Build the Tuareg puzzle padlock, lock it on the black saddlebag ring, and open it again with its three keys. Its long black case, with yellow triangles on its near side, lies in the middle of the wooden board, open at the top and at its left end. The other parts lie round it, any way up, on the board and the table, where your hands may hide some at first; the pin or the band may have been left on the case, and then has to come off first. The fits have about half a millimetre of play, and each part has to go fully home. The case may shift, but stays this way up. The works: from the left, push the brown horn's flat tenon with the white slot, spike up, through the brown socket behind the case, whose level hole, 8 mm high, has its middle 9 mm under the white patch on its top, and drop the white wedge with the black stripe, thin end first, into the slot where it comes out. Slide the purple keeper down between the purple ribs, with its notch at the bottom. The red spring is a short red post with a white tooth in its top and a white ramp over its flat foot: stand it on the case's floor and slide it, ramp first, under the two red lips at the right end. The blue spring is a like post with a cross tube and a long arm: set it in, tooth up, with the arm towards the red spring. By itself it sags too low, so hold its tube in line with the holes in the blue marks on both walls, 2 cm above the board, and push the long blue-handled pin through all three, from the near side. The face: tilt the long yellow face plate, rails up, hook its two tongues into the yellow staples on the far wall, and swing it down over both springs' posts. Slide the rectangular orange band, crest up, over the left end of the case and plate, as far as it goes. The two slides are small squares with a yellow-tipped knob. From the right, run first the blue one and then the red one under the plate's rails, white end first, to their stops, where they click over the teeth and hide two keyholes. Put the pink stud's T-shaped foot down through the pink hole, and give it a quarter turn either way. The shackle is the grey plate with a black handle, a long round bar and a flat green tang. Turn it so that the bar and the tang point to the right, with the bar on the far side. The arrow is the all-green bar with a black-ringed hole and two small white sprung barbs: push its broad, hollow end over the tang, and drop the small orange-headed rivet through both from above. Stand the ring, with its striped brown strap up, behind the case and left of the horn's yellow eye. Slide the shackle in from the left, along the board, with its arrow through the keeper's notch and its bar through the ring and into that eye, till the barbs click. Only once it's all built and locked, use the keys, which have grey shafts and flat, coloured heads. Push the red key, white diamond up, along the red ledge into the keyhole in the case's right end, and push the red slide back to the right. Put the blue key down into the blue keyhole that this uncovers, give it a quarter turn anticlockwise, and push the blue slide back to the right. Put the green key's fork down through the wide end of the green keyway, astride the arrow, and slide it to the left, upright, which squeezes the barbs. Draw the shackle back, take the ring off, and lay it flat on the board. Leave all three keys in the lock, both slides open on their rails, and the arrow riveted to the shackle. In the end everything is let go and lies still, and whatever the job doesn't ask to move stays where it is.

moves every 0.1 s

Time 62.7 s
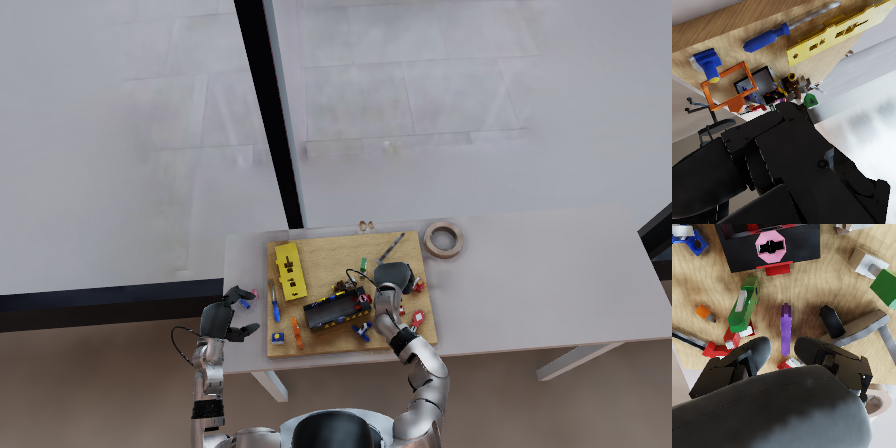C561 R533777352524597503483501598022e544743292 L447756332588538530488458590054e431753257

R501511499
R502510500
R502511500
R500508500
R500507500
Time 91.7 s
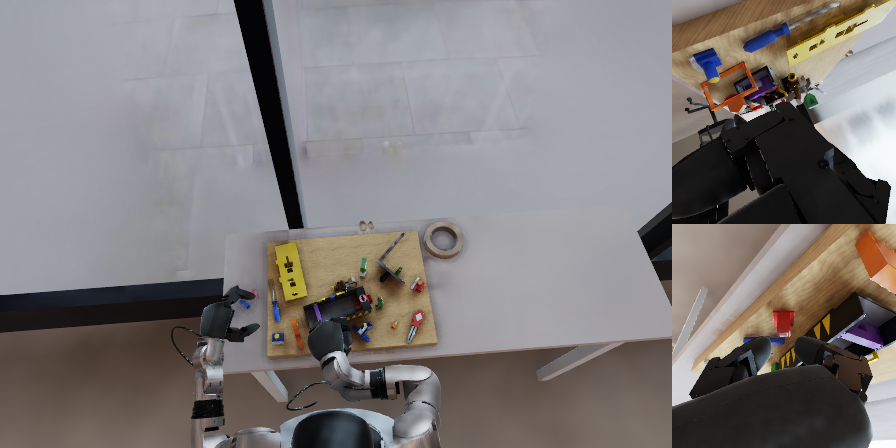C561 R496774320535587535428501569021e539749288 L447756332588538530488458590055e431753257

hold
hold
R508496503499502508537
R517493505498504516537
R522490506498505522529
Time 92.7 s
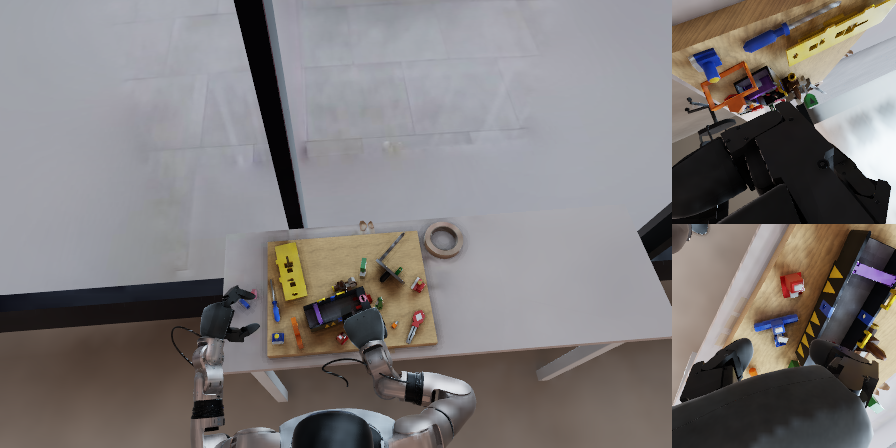C561 R511770324497596527442477578054e557746280 L447756332588538530488458590055e431753257

R521486508498505525505
R522485509499505525505
R521484510499505525505
R521484510500505525505
R523484510500505524500
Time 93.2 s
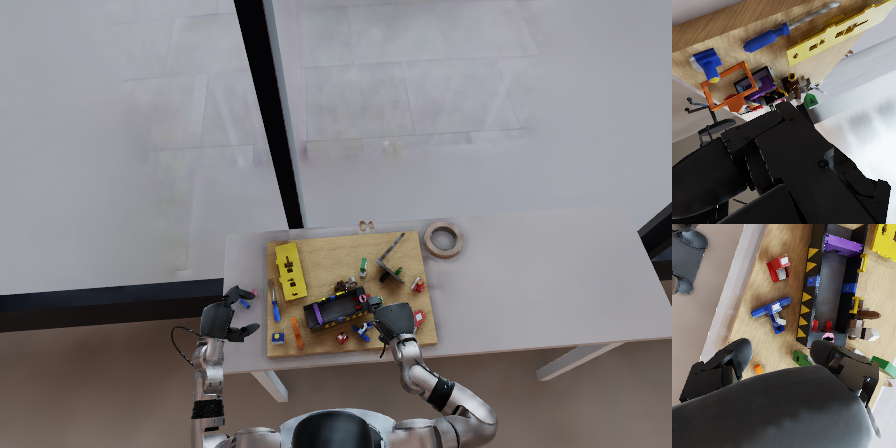C561 R521766327465591523461463584054e565743269 L447756332588538530488458590055e431753257

R525485510499506524500
R526484511499506524500
R527484511499506524500
R526485510500506522500
R523487508500506519500
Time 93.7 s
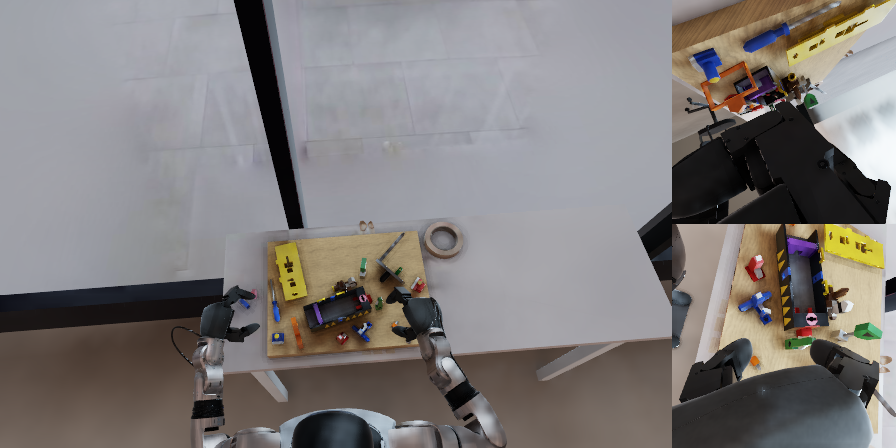C561 R531761330438575524482457588055e567742262 L447756332588538530488458590055e431753257

R520489507500505515500
R513492504500503509500
R512494503500503508500
R511495502500503507500
R512495503500503508500
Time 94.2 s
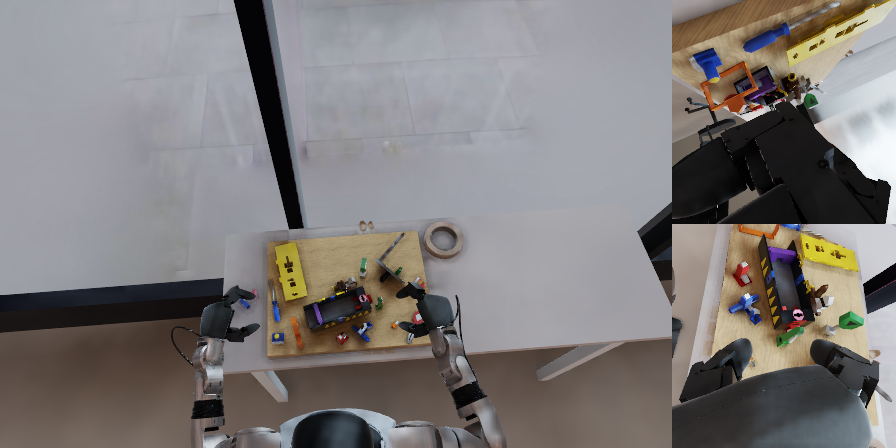C561 R535759332429566527492455589055e567743261 L447756332588538530488458590055e431753257

R511495502500502507500
R512496502499503508500
R512496502499503508500
R509496502500502506500
R507497501
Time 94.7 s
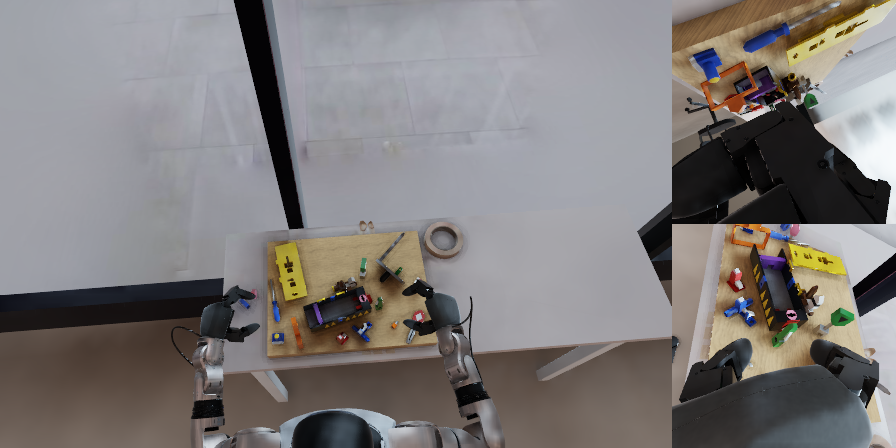C561 R538758333424559527498456590055e567743261 L447756332588538530488458590055e431753257

R505497500
R504498500
R503498500
R503498500
R503499500
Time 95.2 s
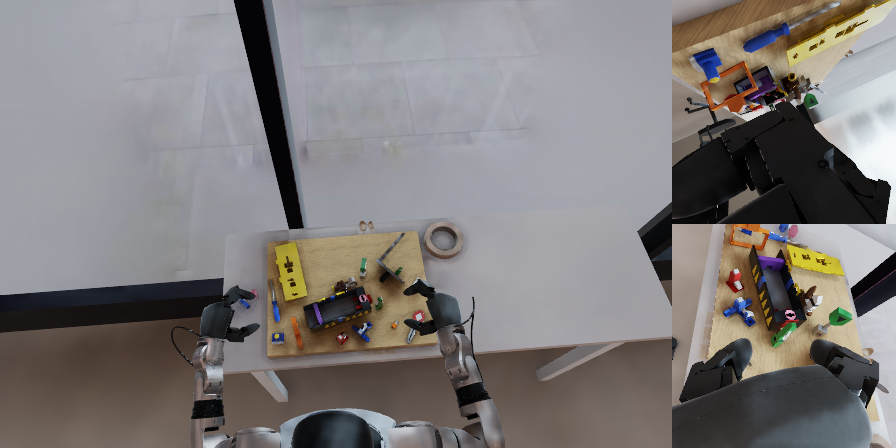C561 R539757333423558528499456590055e567743261 L447756332588538530488458590055e431753257

R502499500
hold
hold
hold
hold
L510504498500503507469
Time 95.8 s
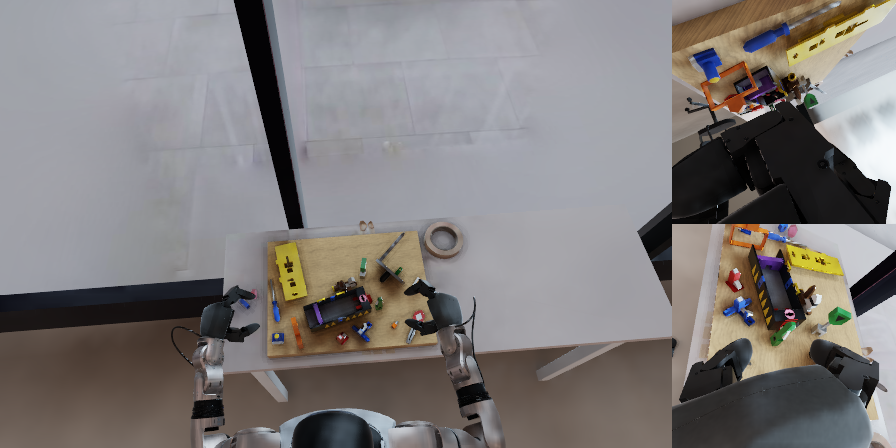C561 R539757333423558528499456590055e567743261 L447756332588538529489457590053e431753257

L520507496500506514469
L527510495500508519479
L528511495499508520490
L528511495500508521500
L528511495500509521500
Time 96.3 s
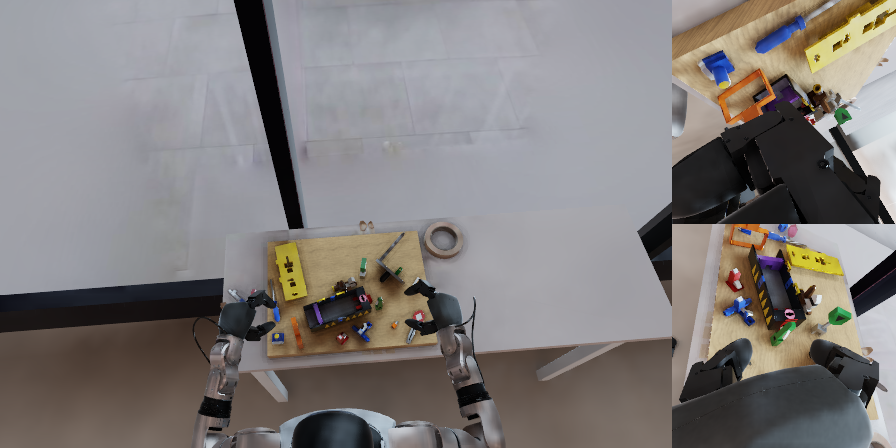C561 R539757333423558528499456590055e567743261 L459760330577560519511458590029e431752258

L527511495500509521500
L527511495500509521500
L527511495500508521500
L528512495500508521500
L527512494500508521500
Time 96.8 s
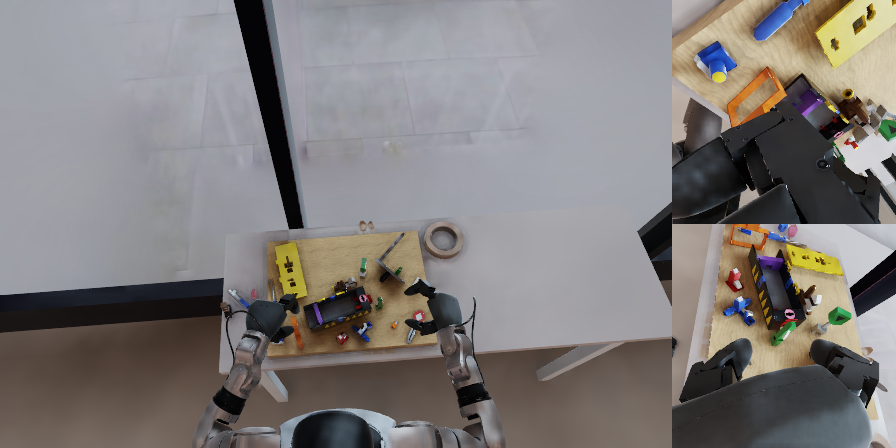C561 R539757333423558528499456590055e567743261 L471764328557581509536465587029e432752264

L528512494500508520500
L527512494500508520500
L527512495500508520500
L527512495501508521500
L527512495501508521500
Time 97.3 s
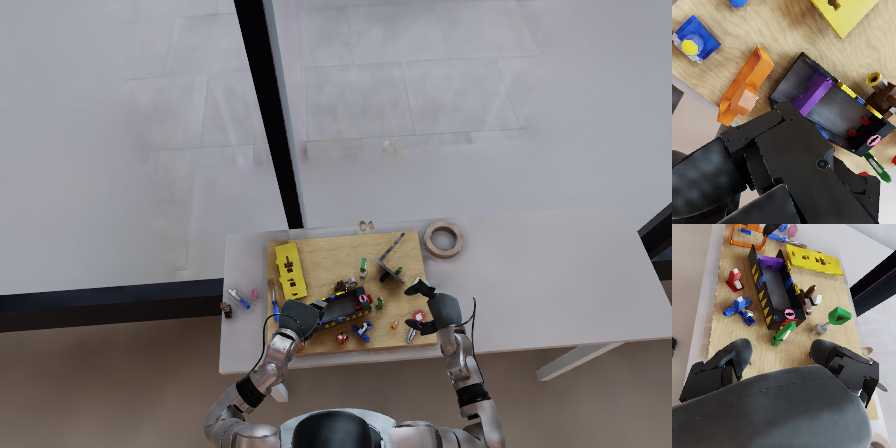C561 R539757333423558528499456590055e567743261 L483768325532595502556479580029e437753273

L516509497501505514500
L514508497500504513500
L514507497500504513500
L516506498501505513500
L509505499501503509500
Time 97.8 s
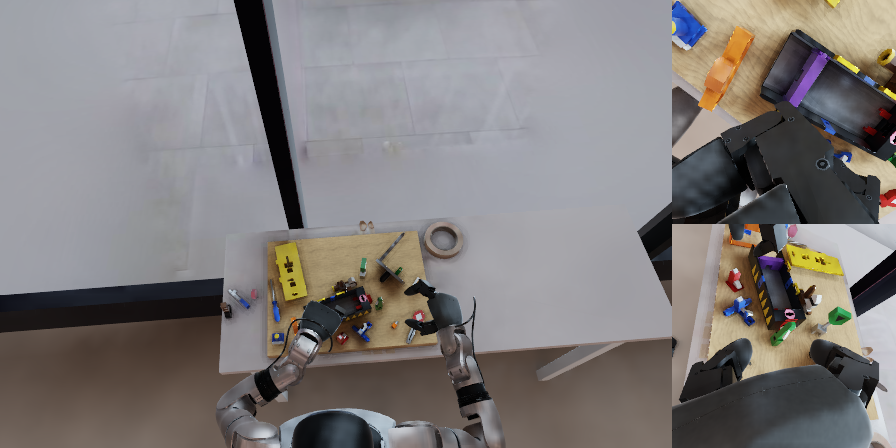C561 R539757333423558528499456590055e567743261 L490772324513599500565491575029e442753279

L508504500501502507500
L509503500501502506500
L510502500501503506500
L509502500501503506500
L509502500502503507500
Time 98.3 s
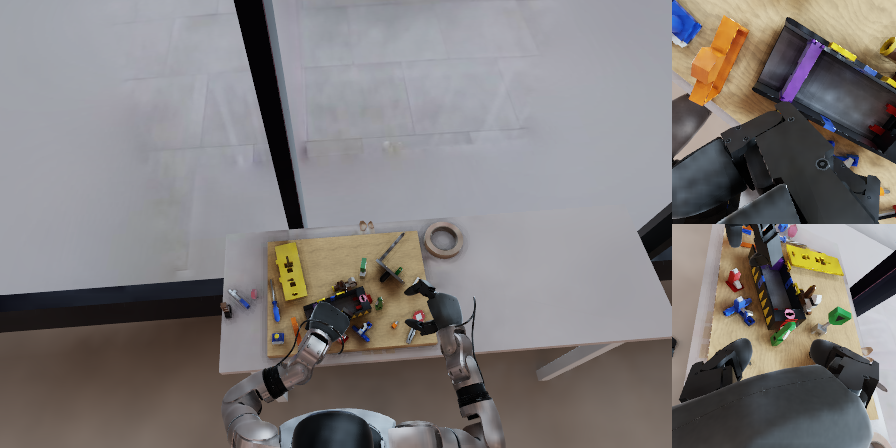C561 R539757333423558528499456590055e567743261 L493774323504600499568498573029e445753281

L509502500502503507500
L507501500502502505500
L504500500501501503500
L503499501
L503498501
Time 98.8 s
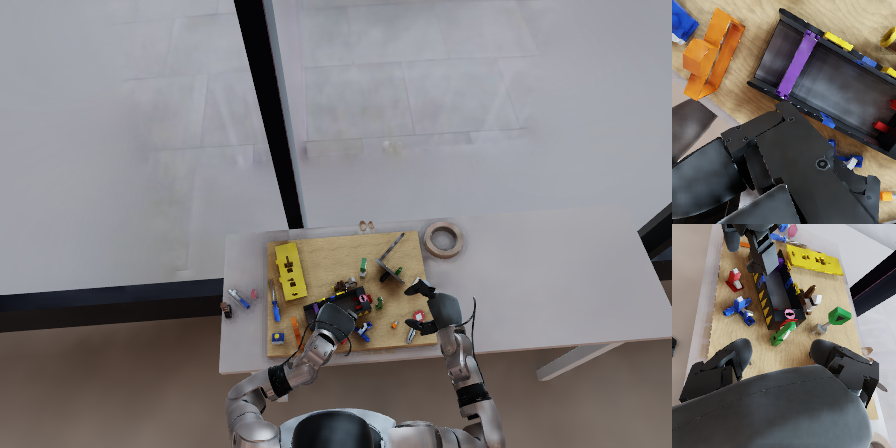C561 R539757333423558528499456590055e567743261 L495775323499600499570502572029e447753283

L502498501
L502497501
L502497502
L502498501
hold
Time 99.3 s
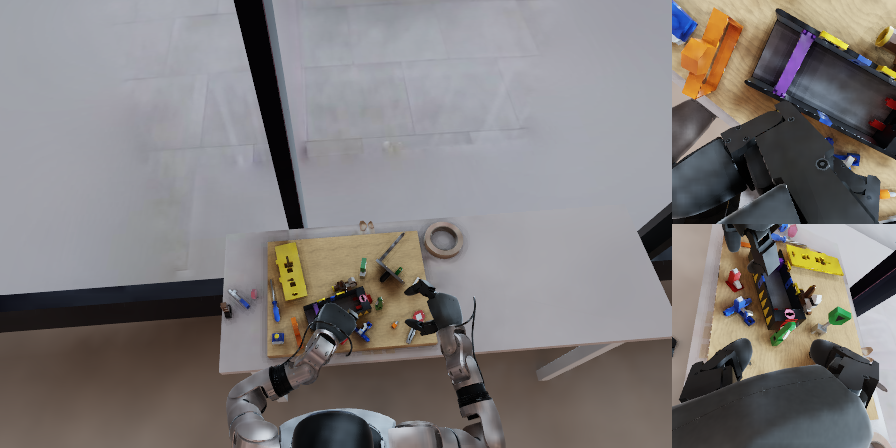C561 R539757333423558528499456590055e567743261 L495774323498600500570501571029e448753283

hold
hold
hold
L503507498
L506513496
L505512496
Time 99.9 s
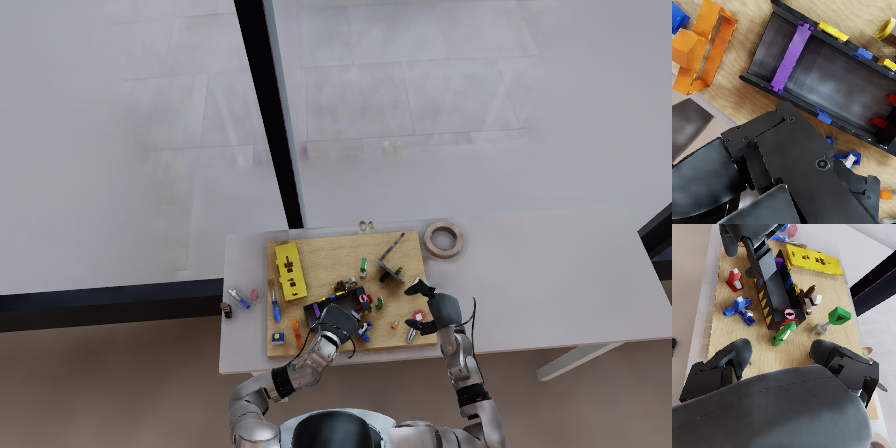C561 R539757333423558528499456590055e567743261 L497776322498600500570501571029e449754282

L502513498
L500512499
L500512499
L500509499
L500508499
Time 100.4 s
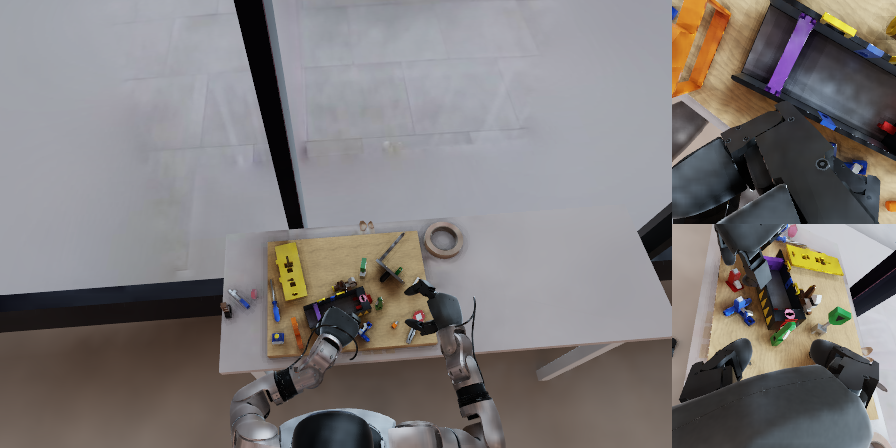C561 R539757333423558528499456590055e567743261 L497780323498600501570501571029e450755281

L500509498
L500510498
L501509498499500500487
L501507497499500500487
L500505497499500500476
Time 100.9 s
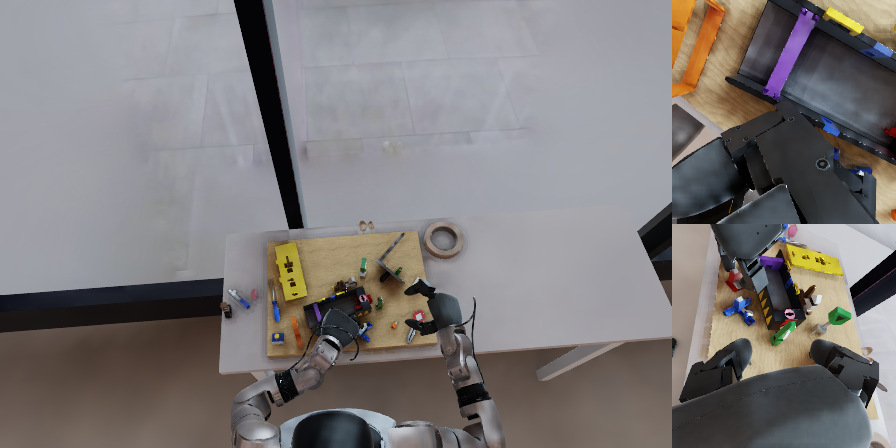C561 R539757333423558528499456590055e567743261 L497783323497600501570501571015e450755280

L500503498499500499482
L500502498500500499491
L500502498499500499493
L500502498499500500493
L500502498499500500493
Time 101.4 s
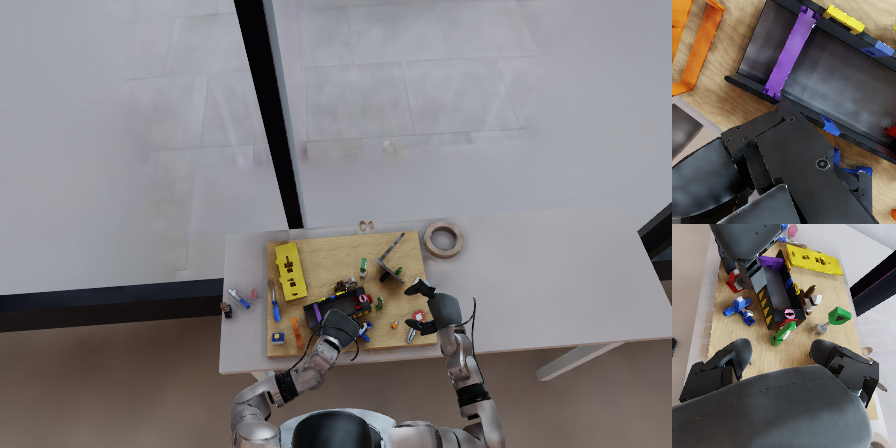C561 R539757333423558528499456590055e567743261 L497783323498600501570500571010e450756280

L499502498
L500501498
L500501498
L499502499
L500501499
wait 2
L500489499
L500476499
L501477501
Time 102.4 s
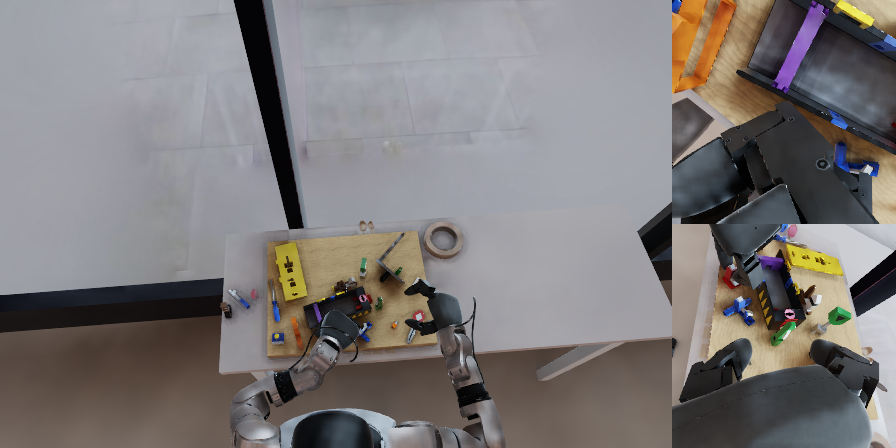C561 R539757333423558528499456590055e567743261 L497780321497600498570504571010e450755280

L502483505503500498493
L500492505503499499493
L500493505504499499493
L501493505504500499493
L501493506504500499493
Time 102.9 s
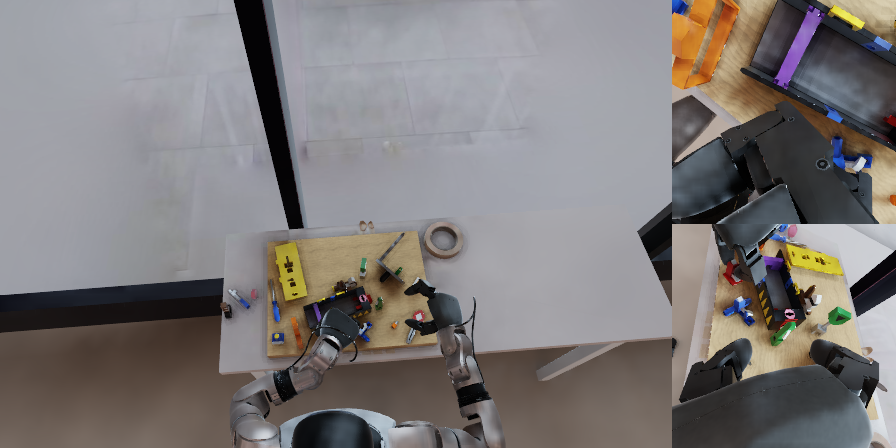C561 R539757333423558528499456590055e567743261 L497778321497600498570503571010e449755281

L501495505
L500496503
L500498502
hold
hold
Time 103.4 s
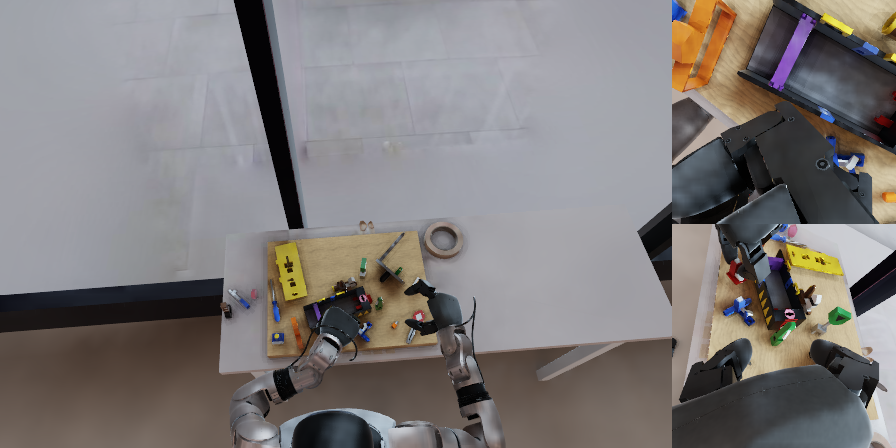C561 R539757333423558528499456590055e567743261 L497777322498600501570501571010e449753283

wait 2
L503483512500507500493
L505465523500515500493
L508465528498522500493
L507476527496523500493
L507498528495523499493
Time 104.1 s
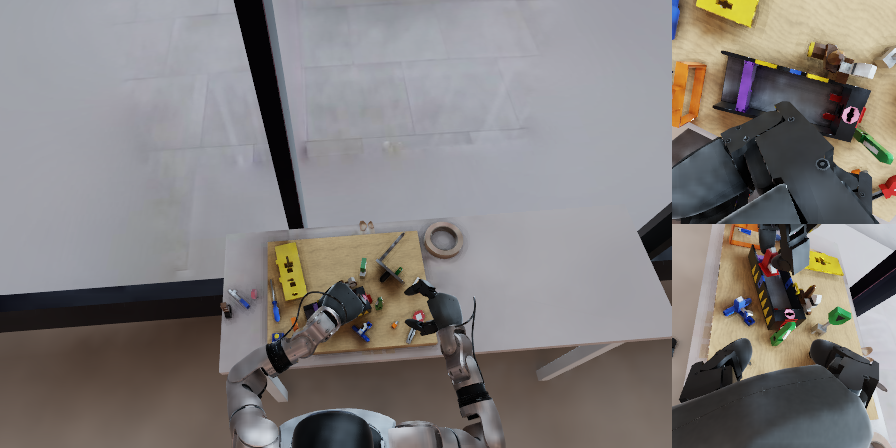C561 R539757333423558528499456590055e567743261 L500765334498600505586500552010e449744292

L506511527496521499493
L503515519496514499493
L502517512497509499493
L503518508497507499493
L502516508498506499493
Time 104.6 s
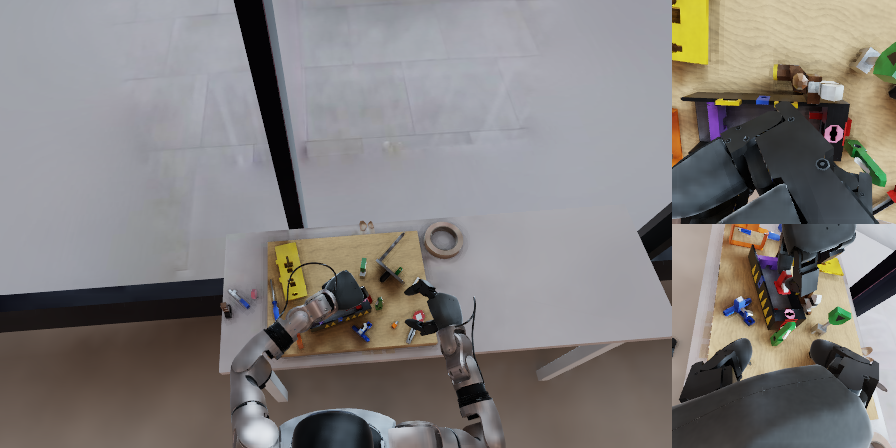C561 R539757333423558528499456590055e567743261 L501771342499600503594500535010e452739296

L501513507498505500493
L499508504498503500493
L499507503
L499507501
L500507501
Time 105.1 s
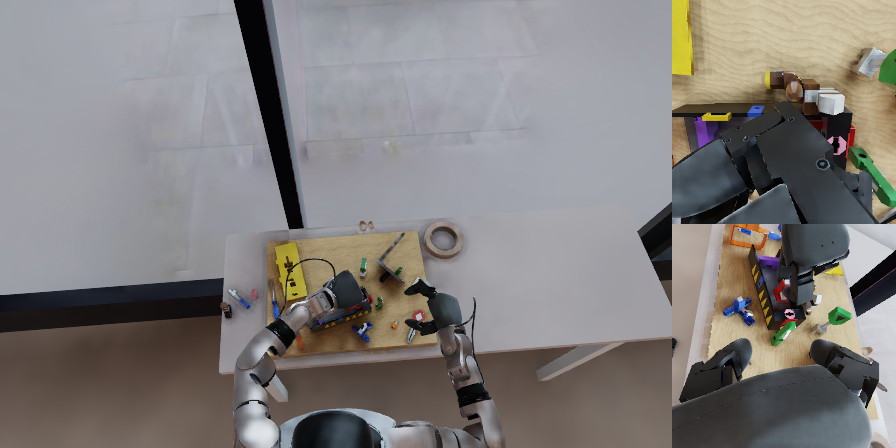C561 R539757333423558528499456590055e567743261 L501775343499600501595501531010e454739297

L500507501
L499509500
L499508500
L499505499
L499503499
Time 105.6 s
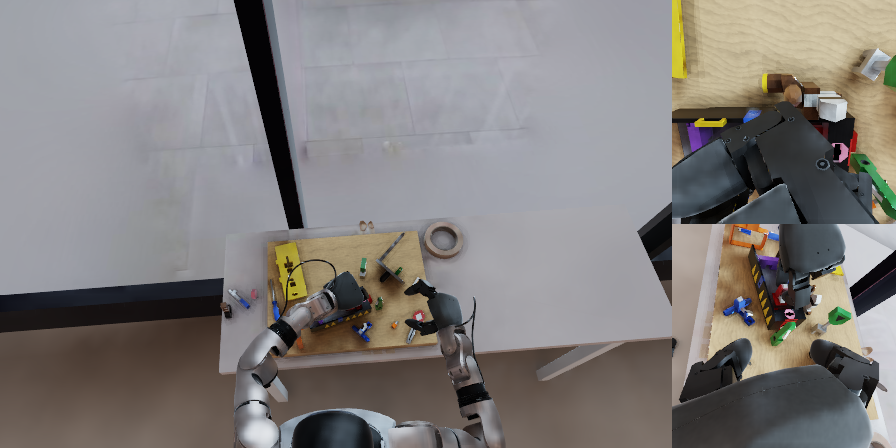C561 R539757333423558528499456590055e567743261 L502778343499600502595501531010e455739297

L499502499
hold
hold
hold
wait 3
L500502501500500500493
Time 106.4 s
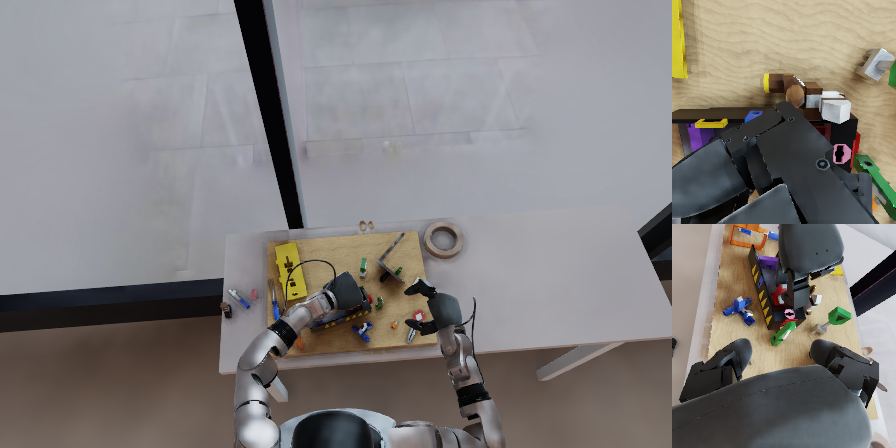C561 R539757333423558528499456590055e567743261 L501778343499600501595501531010e455739297

L500505502500500502493
L499505502
L500501502
L501498502
L501497502
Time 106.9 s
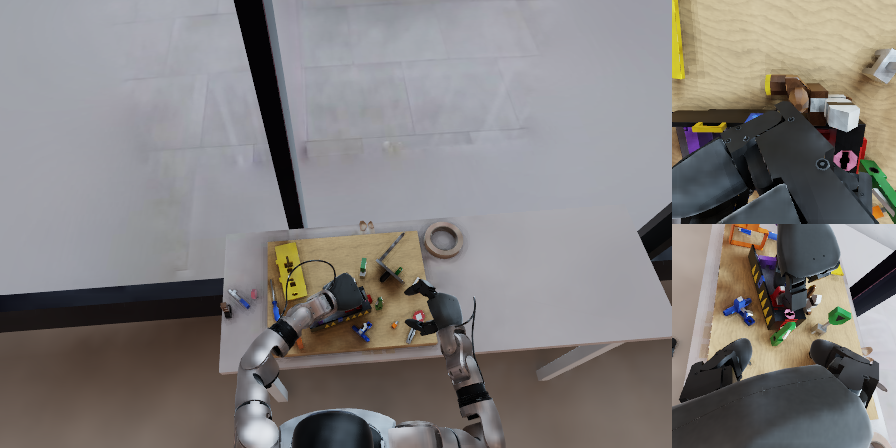C561 R539757333423558528499456590055e567743261 L501780343498600500595502531010e456739297

L501497502
L501497502
L501498501
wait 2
L501500501
hold
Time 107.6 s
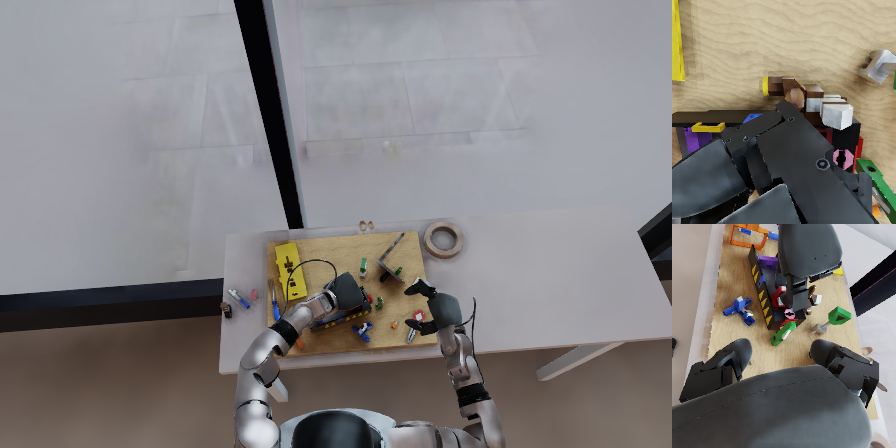C561 R539757333423558528499456590055e567743261 L501779344497600501595502531010e456739297

hold
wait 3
L499501500
L500502500
hold
hold
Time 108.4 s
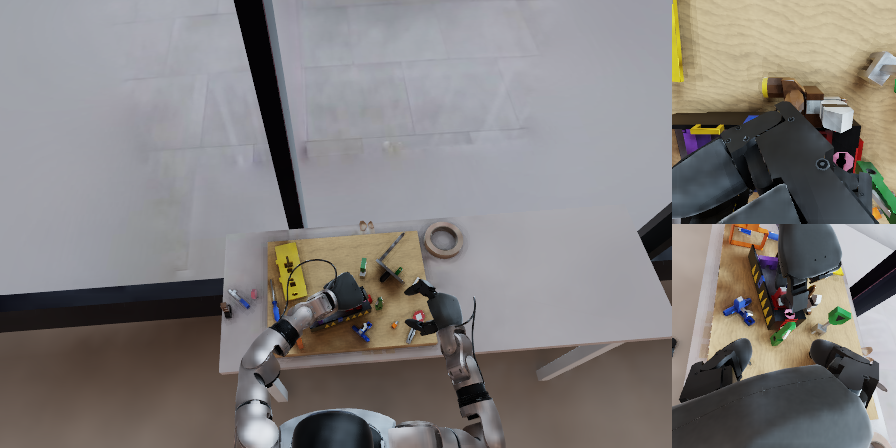C561 R539757333423558528499456590055e567743261 L501780344497600501595503531010e456739297

hold
hold
L500501499
L500502499501501500493
hold
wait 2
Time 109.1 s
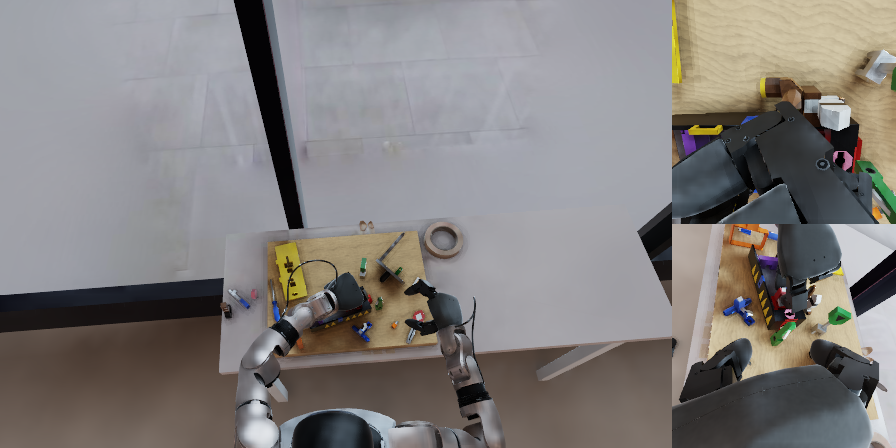C561 R539757333423558528499456590055e567743261 L501780344497600502595502530010e456739297

hold
hold
hold
L499501500
hold
hold
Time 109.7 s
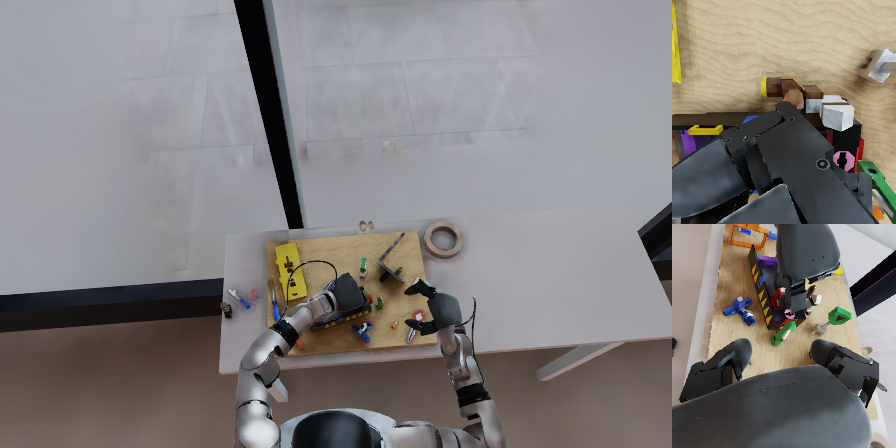C561 R539757333423558528499456590055e567743261 L501780344497600502595502530010e456739297

hold
hold
L500501500
L500502500499499500493
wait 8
L501500500
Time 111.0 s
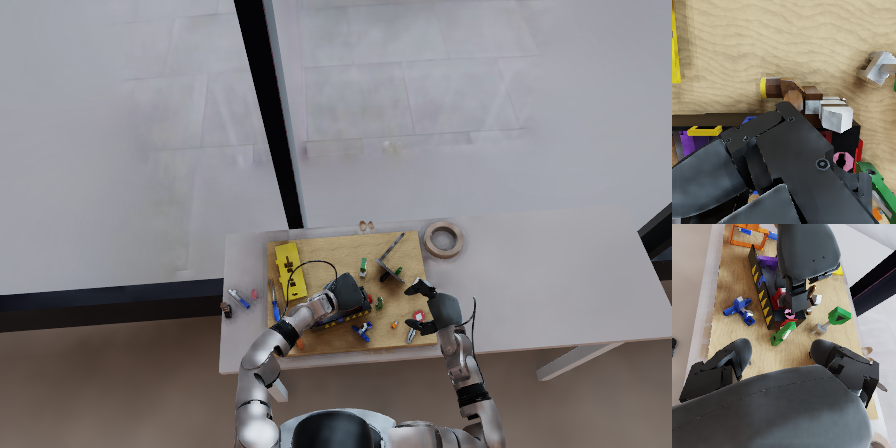C561 R539757333423558528499456590055e567743261 L501780344498600502595502531010e456739297

L502499500500500500493
L503499500
L504499501
L503499500
L502499500
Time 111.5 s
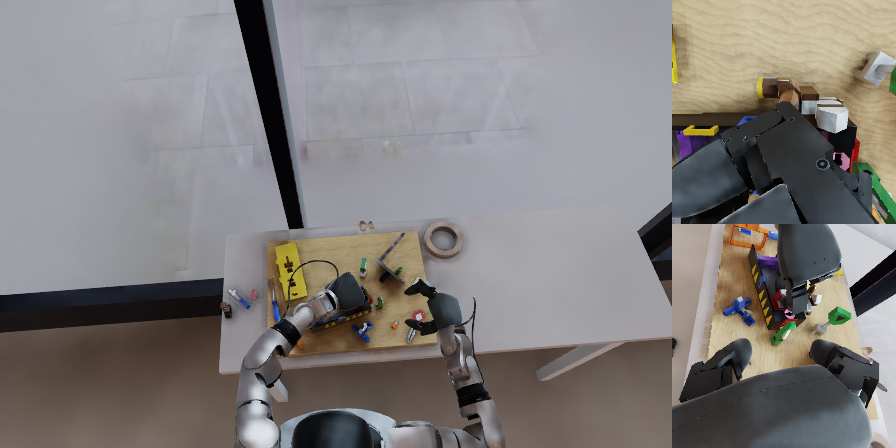C561 R539757333423558528499456590055e567743261 L502780344498600502595502531010e457739297

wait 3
L503499501
L505499501
L503499502
L502499501
L502499500
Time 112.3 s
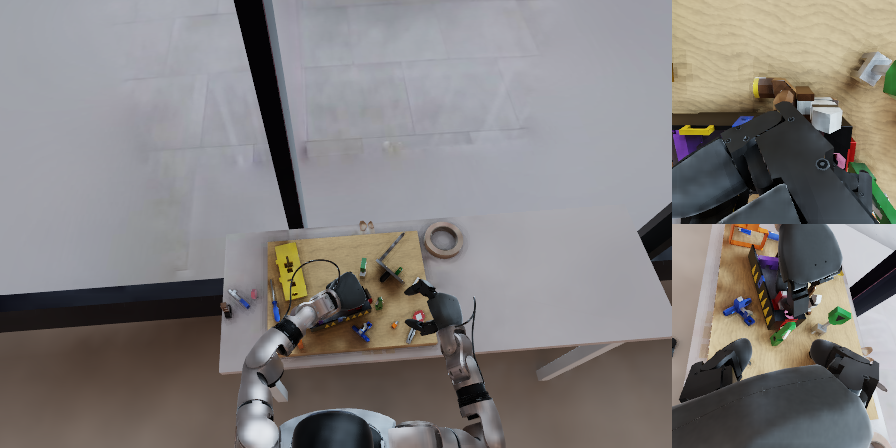C561 R539757333423558528499456590055e567743261 L503780344497600502595502531010e458739297

L502499500
hold
L501499501500501500516
L501499501500501500516
L501499501500500500513
L500499501500500500508
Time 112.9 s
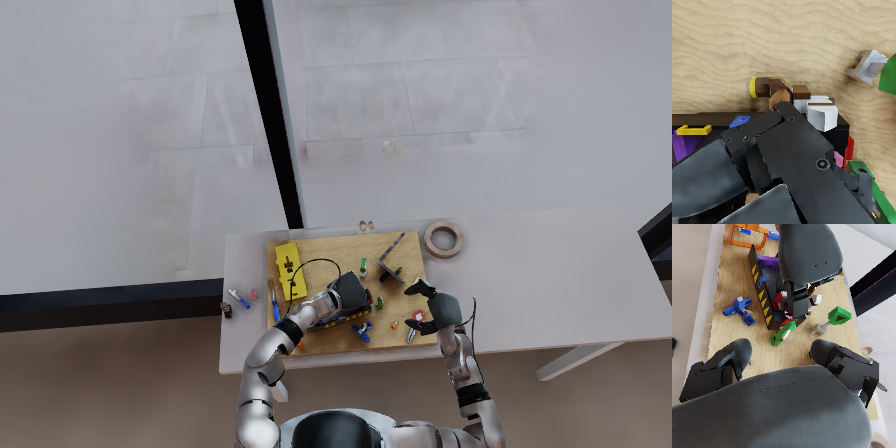C561 R539757333423558528499456590055e567743261 L503780344497600502595502530014e459739298

L500499501500500500507
L500499501500500500506
L500500500500500500505
L500500500500500500505
L500488500500500500505
L500476499500500500505
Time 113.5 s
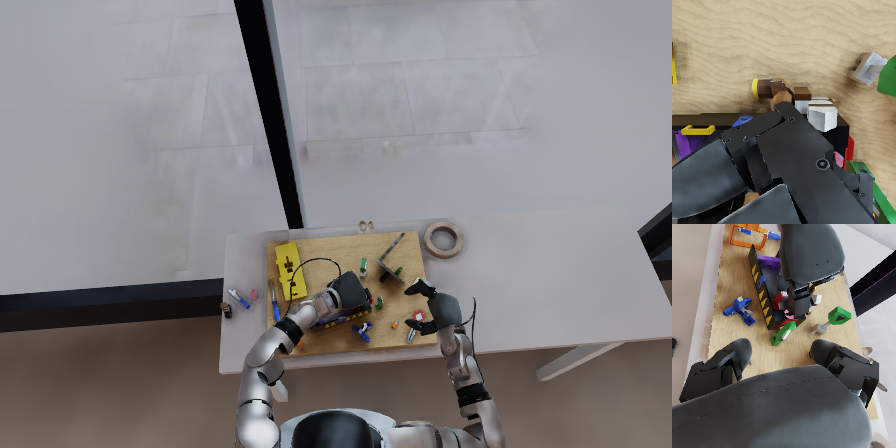C561 R539757333423558528499456590055e567743261 L503778345496600502595503530016e458738298

L503474496505504496505
L506479494510509493500
L507488493513512492540
L506494493515513492540
L505499492515514492540
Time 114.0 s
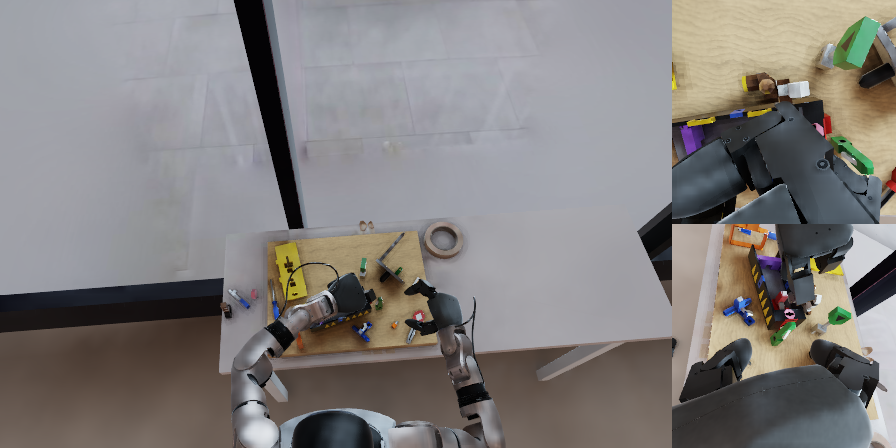C561 R539757333423558528499456590055e567743261 L505772342507598518598490515040e452739296

L505500492516514492532
L505500493516514493523
L505501493516513493516
L504501493515513493511
L504501493515513492508
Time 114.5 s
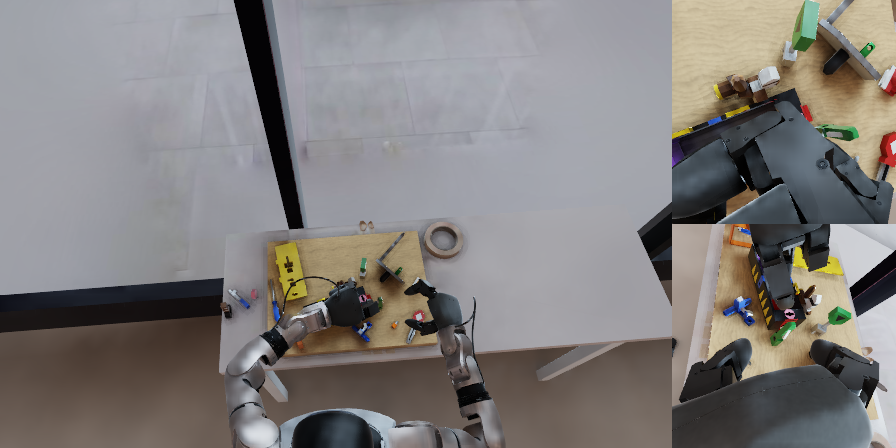C561 R539757333423558528499456590055e567743261 L508772339524590537597478490061e448741294

L503501493515513492507
L503503493515513492506
L501509495513510495505
L500513497509507497505
L499513498506504498505
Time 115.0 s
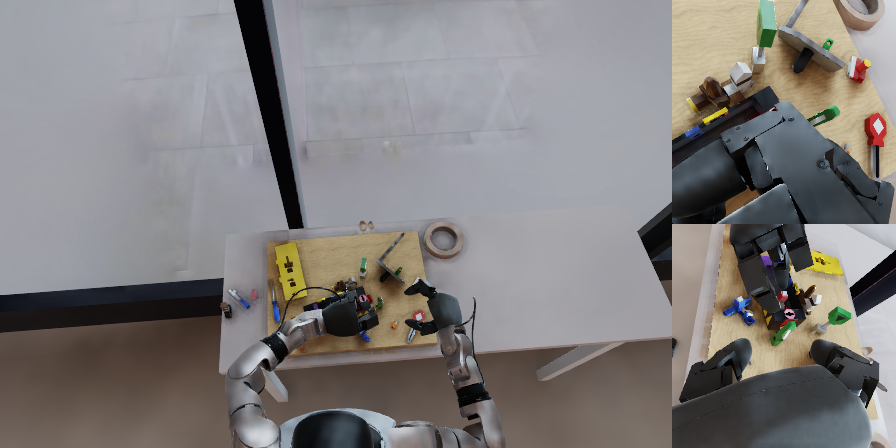C561 R539757333423558528499456590055e567743261 L510774337539579547591473469063e449744292

L498512499503502499505
L497511500501500499505
L498511500500500500505
L498511500499499500505
L498511499499499500505
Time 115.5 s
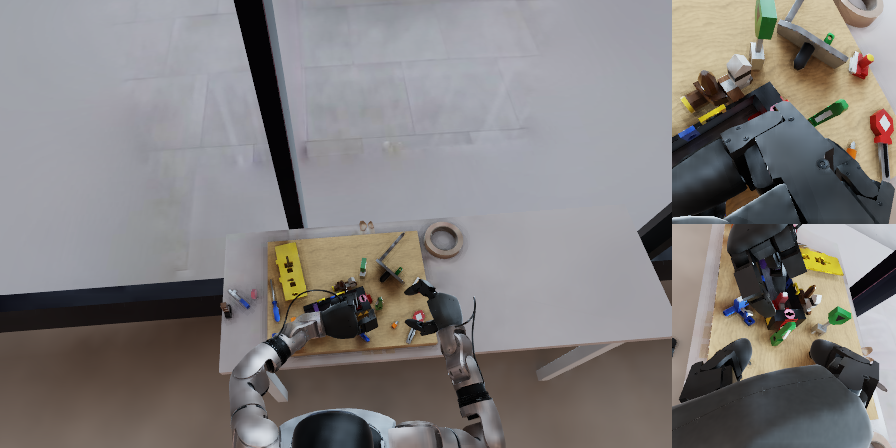C561 R539757333423558528499456590055e567743261 L510777337541577548590472467063e451745292

L498509499
L498506499
L498504499
L498503498
L498503499
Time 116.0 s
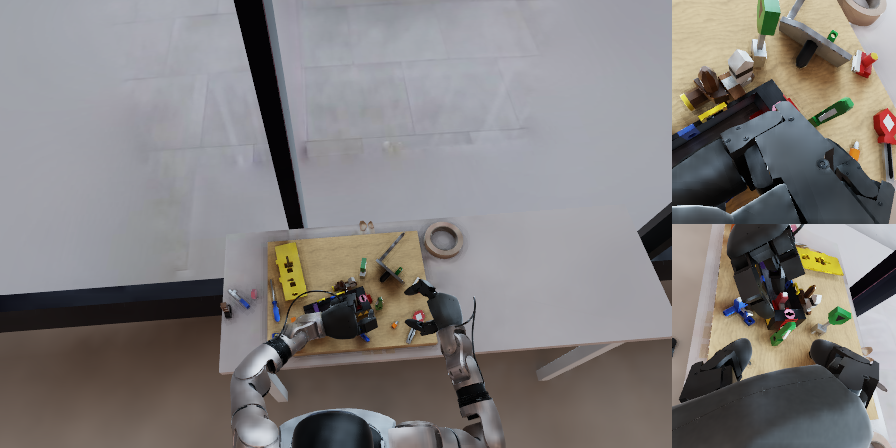C561 R539757333423558528499456590055e567743261 L510778337541577548590472468063e451746292

L499503499
L499502499
L499502499
hold
hold
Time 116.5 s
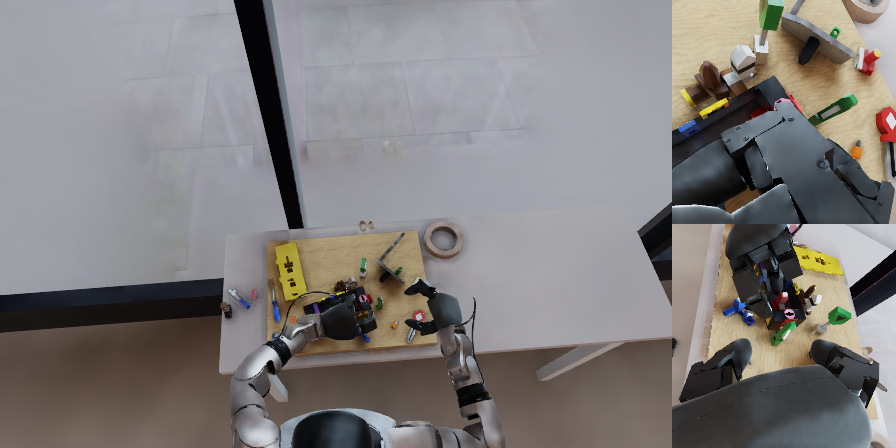C561 R539757333423558528499456590055e567743261 L509779337541578548591472468063e451746291

hold
L502500501
L505500501
L506500503
L506499504
L504499503
L502499502
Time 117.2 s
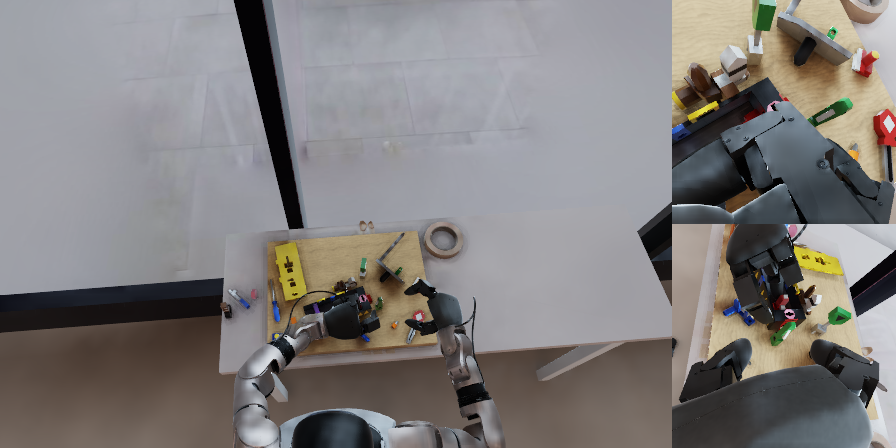C561 R539757333423558528499456590055e567743261 L511779337541578548591472469063e453746292

L502498501
L501498501
L501498501
L502498501
L501498501
hold
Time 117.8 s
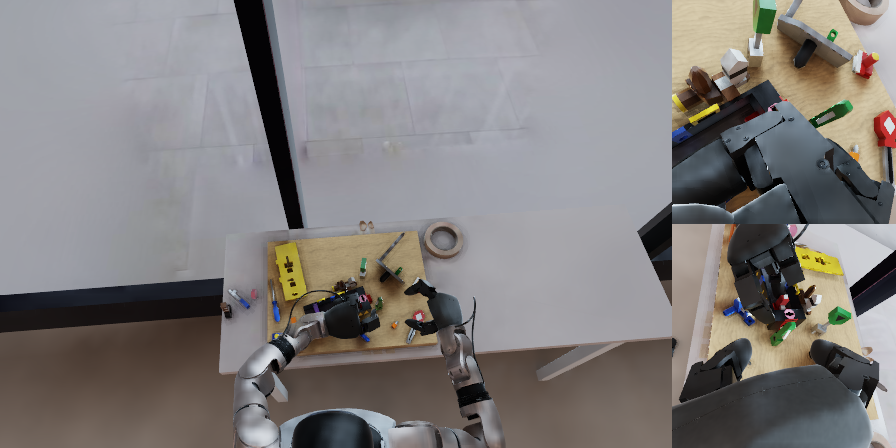C561 R539757333423558528499456590055e567743261 L511779338540578548591472469063e453746292

hold
hold
L502500500
L503500500
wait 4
L500500501
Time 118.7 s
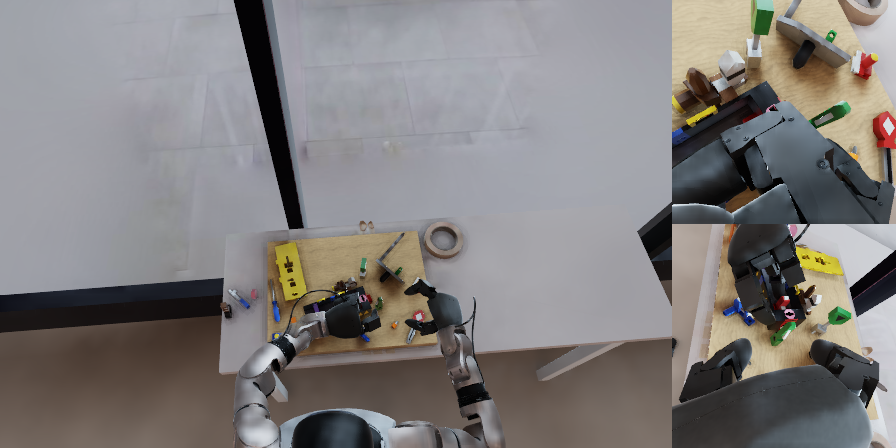C561 R539757333423558528499456590055e567743261 L512779338540578548591472469064e454746292

L501500501
hold
hold
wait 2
L501500500
L502500500
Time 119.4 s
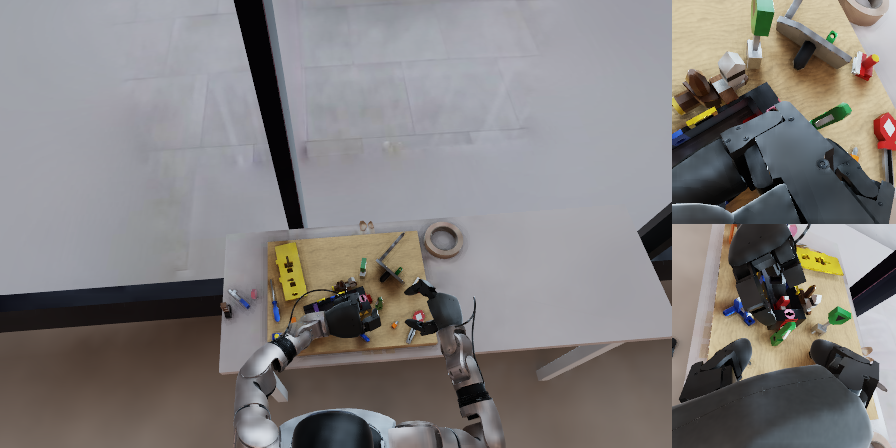C561 R539757333423558528499456590055e567743261 L512779338540578548591473469064e454746292

hold
hold
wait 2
L499494499
L497489498
L499481497
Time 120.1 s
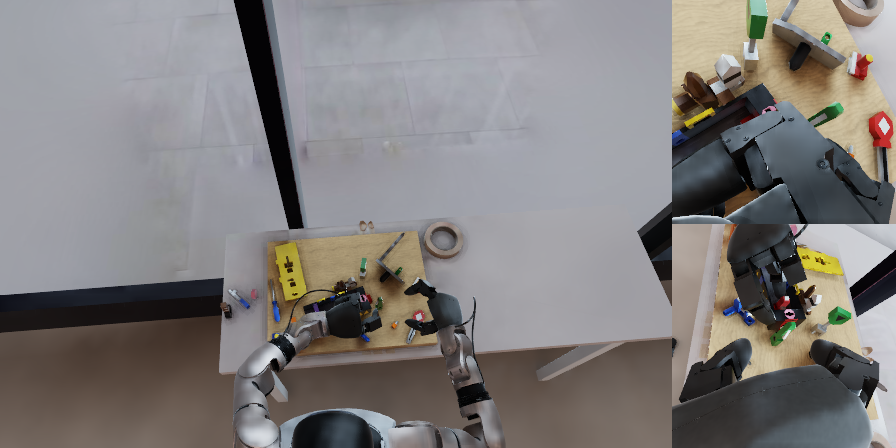C561 R539757333423558528499456590055e567743261 L512777338540578548591473467064e453745292

L499477499
L500483500
L500491500
L498497502
L498498502
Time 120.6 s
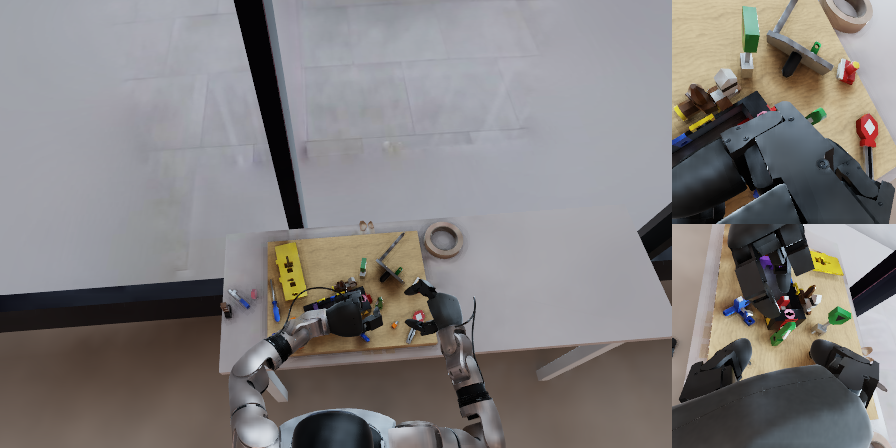C561 R539757333423558528499456590055e567743261 L513772337541578548590473467064e450744293

L497499502
L497499502
L498499501
hold
hold
